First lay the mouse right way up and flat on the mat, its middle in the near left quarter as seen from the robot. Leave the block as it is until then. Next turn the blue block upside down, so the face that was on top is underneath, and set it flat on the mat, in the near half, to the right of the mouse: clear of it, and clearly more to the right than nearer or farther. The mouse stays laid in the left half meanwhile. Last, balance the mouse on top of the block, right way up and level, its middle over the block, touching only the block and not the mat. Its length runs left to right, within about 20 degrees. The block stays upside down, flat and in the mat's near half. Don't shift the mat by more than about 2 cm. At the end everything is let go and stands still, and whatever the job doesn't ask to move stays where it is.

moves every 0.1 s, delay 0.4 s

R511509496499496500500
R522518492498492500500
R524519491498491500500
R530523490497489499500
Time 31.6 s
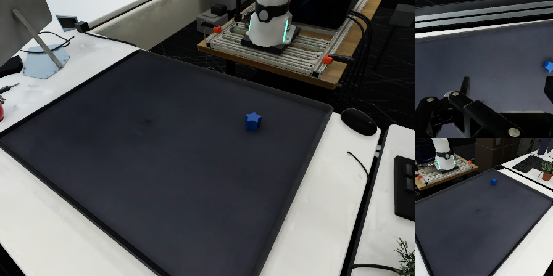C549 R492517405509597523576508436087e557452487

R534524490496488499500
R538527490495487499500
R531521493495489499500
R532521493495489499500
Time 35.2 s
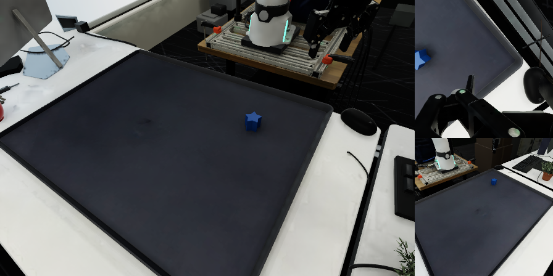C549 R569580378498600509596500527077e560452476

R528525482497487499500
R533527480497486499500
R527523482498489499500
R528524482498489499500
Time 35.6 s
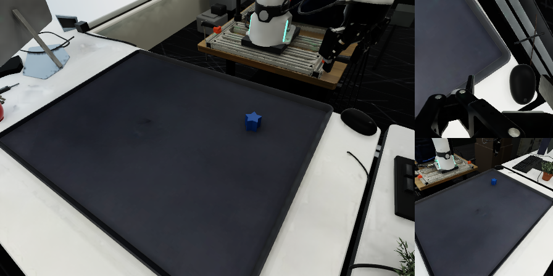C549 R577587376499600507593499536077e560453469

R526523482497490499500
R526522482497490499500
R524520484498492499500
R520516486498494500500
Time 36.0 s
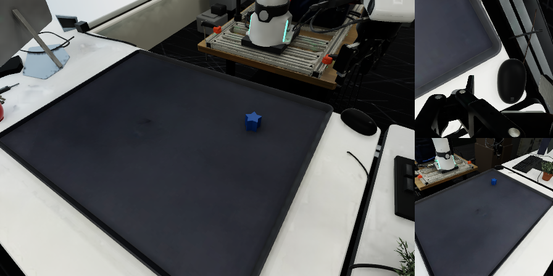C549 R586595374499600505588499547077e559455461

R516513487498495500500
R514510488498496500500
R512508489498497500500
R510507489498498500500
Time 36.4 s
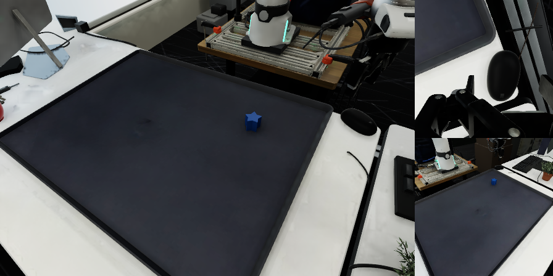C549 R593602371499600503583499556077e559458452

R509506489498498500500
R509506489
R508507490498498500500
R507505490
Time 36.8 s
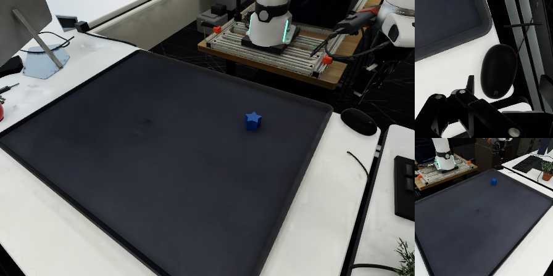C549 R596604370499600503581499559077e559460448

R504504491
R502501492
R501500492
R500499492
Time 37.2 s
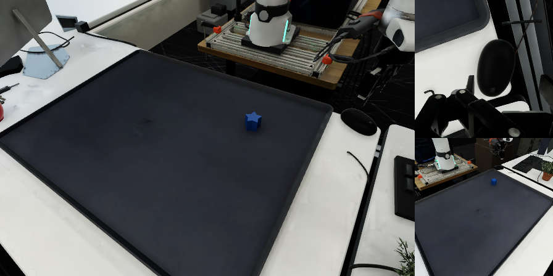C549 R599606369500600502579499561077e559461446

R500499492
R501500494
R501501496
hold
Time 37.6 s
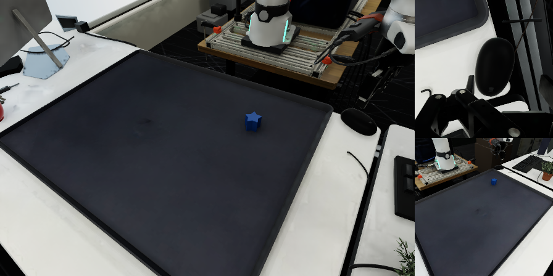C549 R599607368500600502579499561077e559462445

hold
hold
hold
hold
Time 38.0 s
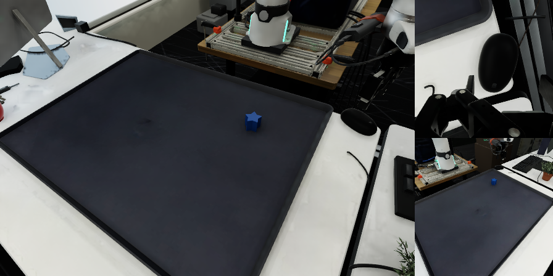C549 R599607367500600501579500561077e559462444

hold
R499507500500506500500
R498514498500512500500
R498524498500514500500
R499530499500512500500
R500530499501510500500
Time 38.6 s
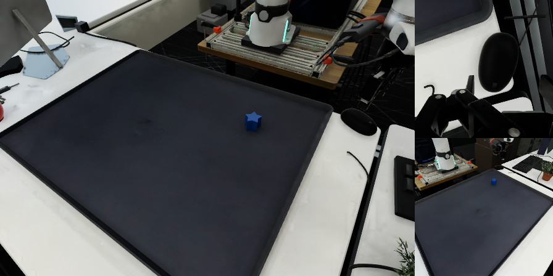C549 R599607367500600501579500561077e559462443

R501522499501506499500
R501517498500504499500
R501513497
R500512498
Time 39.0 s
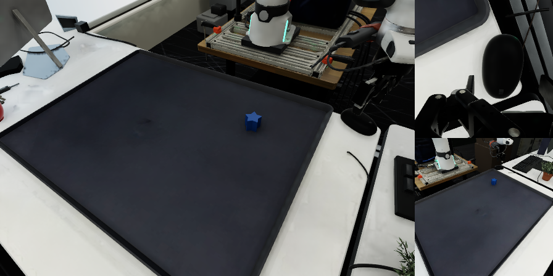C549 R598613366499600500586501551077e560464440

R500511499
R501511499
R501510499
R501510499
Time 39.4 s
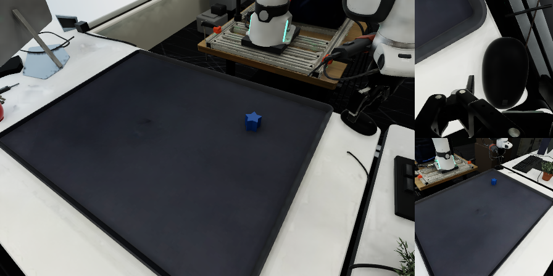C549 R598619366500600500588500547077e560468435

R500509499
R500506499
R500503499
hold
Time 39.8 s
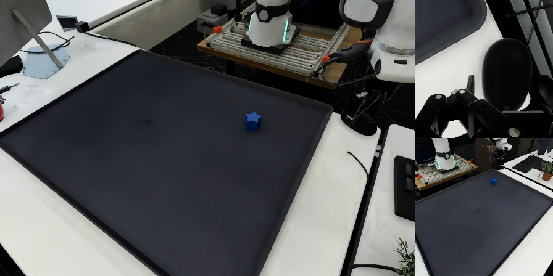C549 R598622366500600500589500547077e561469433

hold
hold
hold
hold
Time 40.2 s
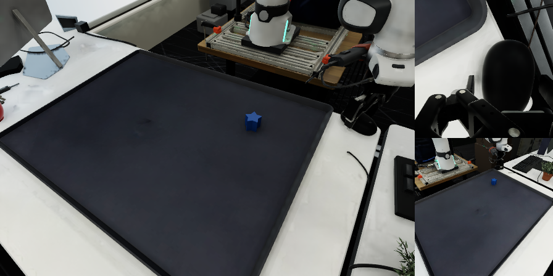C549 R598624366500600500589500546077e561470432

R500500501500500500460
R500500501500500500460
R500500501500500500460
R500500501500500500460
R499500501500500500460
R499500501500500500460
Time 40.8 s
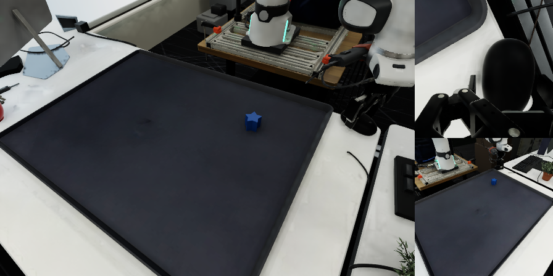C549 R599624366500600500589500546064e561470432

R499500501500500500460
hold
hold
hold
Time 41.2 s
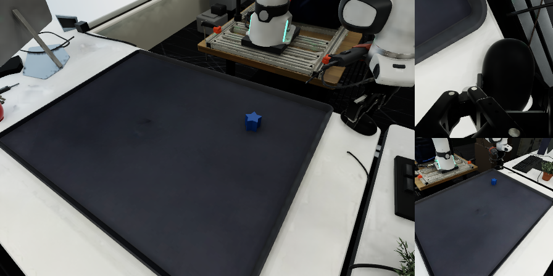C549 R599624366500600500589500546059e561470432

hold
R499485501500499500490
R499470501
R497449502501497500490
R493431504501495501490
R478435512502494501490
R465447519502493501490
R457463525502493501490
R453479528502493501490
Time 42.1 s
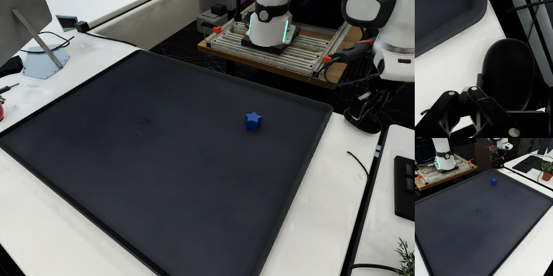C549 R599618364501600499588500547059e560468435

R453488528503493500490
R454492527503492500490
R455493525502492499490
R455492523501492499490
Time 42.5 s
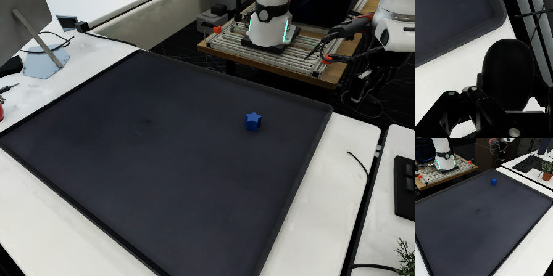C549 R588604366499600498585501553059e557460448

R454492522500493499490
R454492520499493499490
R454492519499493499490
R455492519499493499490
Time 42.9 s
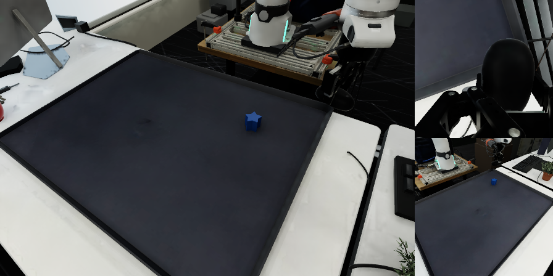C549 R576605371499600501582500558059e555458453

R455493518499493499490
R455493518499493499490
R456493518498493499490
R456493517498492499490
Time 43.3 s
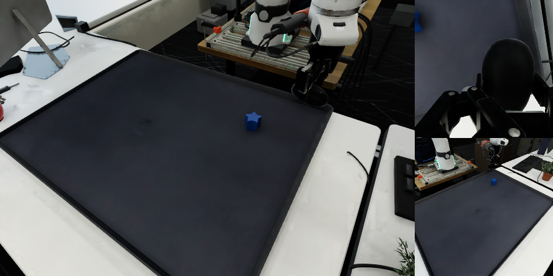C549 R560605376499600502577500563059e553456457

R456493517498492499490
R456494517499493499490
R456494517499493499490
R456494516499493499490
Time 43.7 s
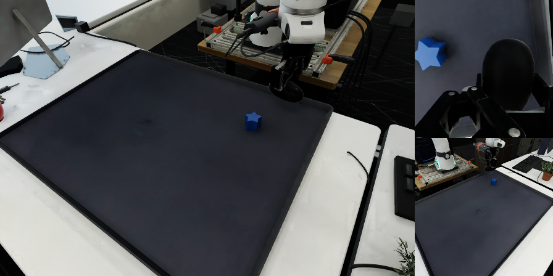C549 R547605380499600502574500567059e551455460

R456494516498493499490
R456494516498492499490
R456494516498492499490
R456494515498492499490
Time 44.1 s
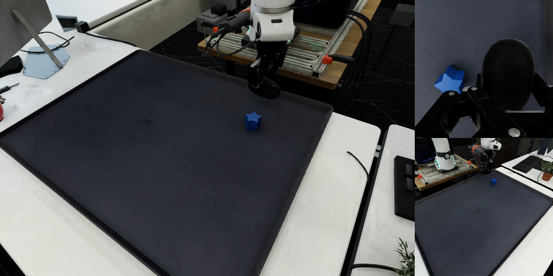C549 R533605385498600502569500572059e548455462

R458501514499493499490
R459508512499493499490
R462514509499493499490
R473524504499493499490
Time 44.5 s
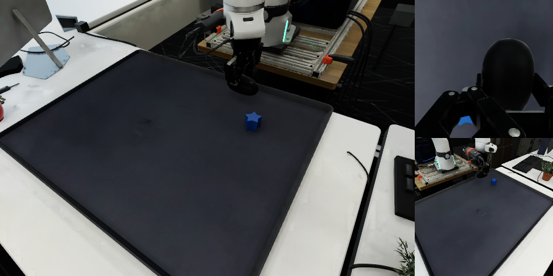C549 R517605390498600502564500577059e545455463

R483529500499494499490
R490530497500495499490
R494528495500496499490
R494520494500497499490
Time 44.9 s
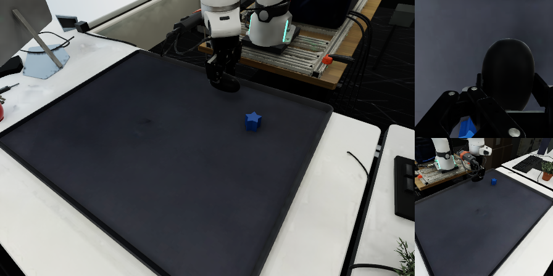C549 R506608395498600501560500580059e541456462

R494516494
R494512494
R494511495
R494510495
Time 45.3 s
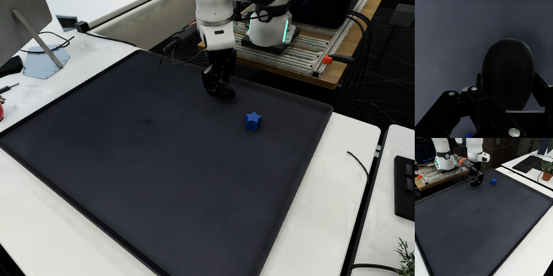C549 R505615396499600501558500581059e536459456

R495510495
R495509495
R496509495
R496507495
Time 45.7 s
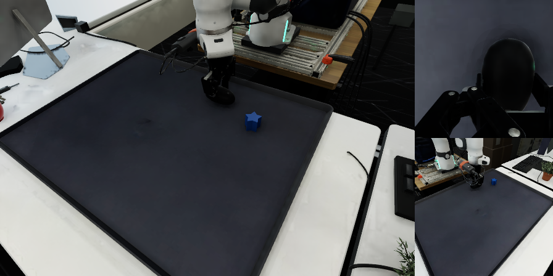C549 R504620396499600501558500582059e533461453

R496504495
R496502495
R496500495
R496500495
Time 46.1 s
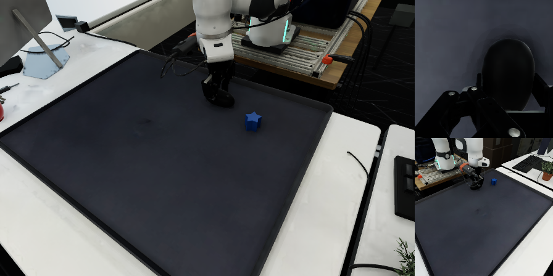C549 R504622396499600501558499582059e532462451

R496500495
R497500496
R498501498
hold
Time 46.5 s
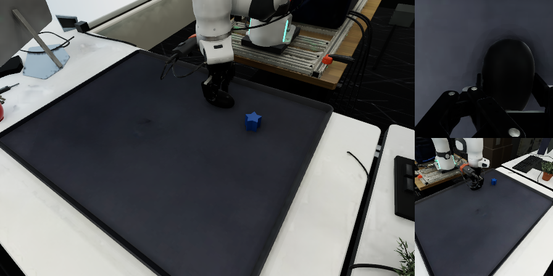C549 R504623395499600501558500582059e532463450

hold
hold
hold
hold
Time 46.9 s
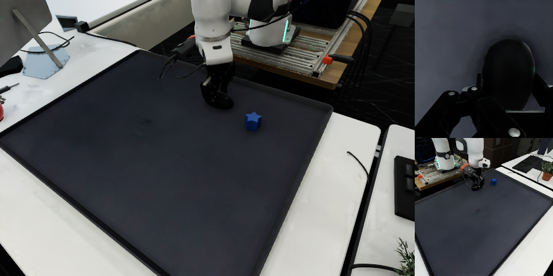C549 R503623394499600500557500582059e531463450

hold
R500500501500499500519
R500500501500499500519
R500500501500500500519
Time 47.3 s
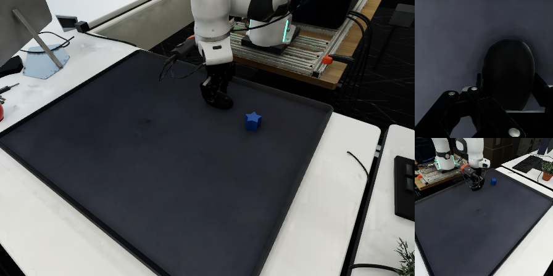C549 R503623394499600500557500582059e531463450

R501500500500500500512
hold
R502499499
hold
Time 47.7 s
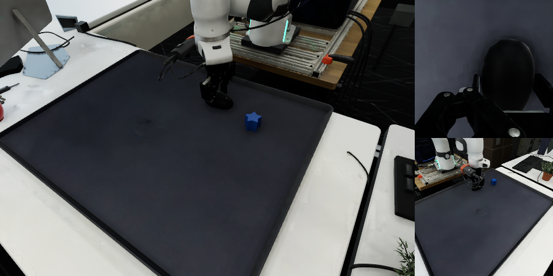C549 R503623395499600500556500583075e531463450

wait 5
R500485500
R500470500
R505453494503503502500
R510441491507506504500
R517450482511511508500
R523464476514513510500
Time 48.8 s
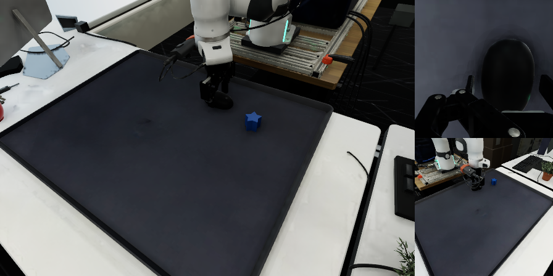C549 R503622394499600500556501583078e532462451

R526481472516516512500
R526493470518517512500
R523499468518517513500
R520503465519518513500
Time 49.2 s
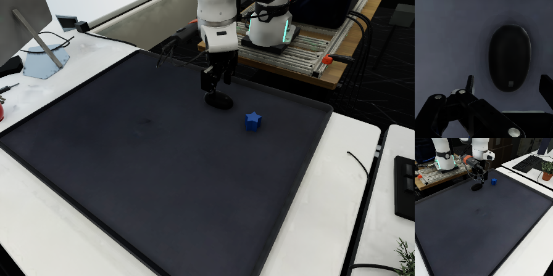C549 R506608388493600507561499579078e539459455

R519506464519518513500
R519506463519518513500
R519506462519517513500
R519506462519517513500
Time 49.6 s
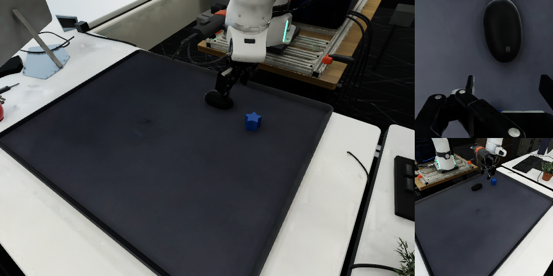C549 R515605380483596524573496569078e542461449

R513505471514513510500
R512505473513512510500
R511504478513511509500
R511501480512511508500
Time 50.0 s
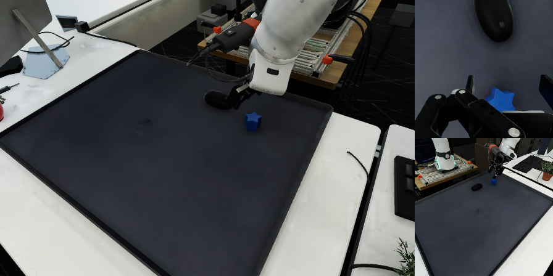C549 R522605370477588542583495555078e544469436

R510500482510509507500
R510500485509508506500
R509500488508508505500
R509499490508507504500
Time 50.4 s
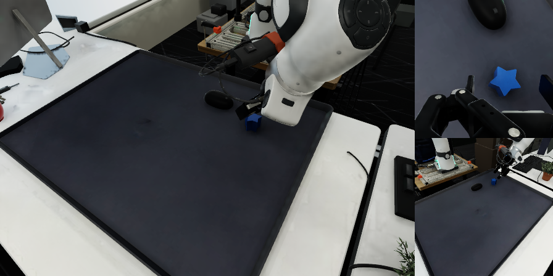C549 R525606364474581552588497548078e545477426

R509499492507507503500
R509499493507507503500
R510499493507507503500
R511499494506507502500
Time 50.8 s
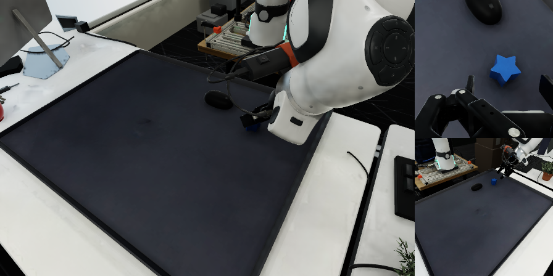C549 R528606359473576559591499542078e546485418

R510499496505506501500
R509499499504505500500
R508498502504504500500
R508497503503504500500
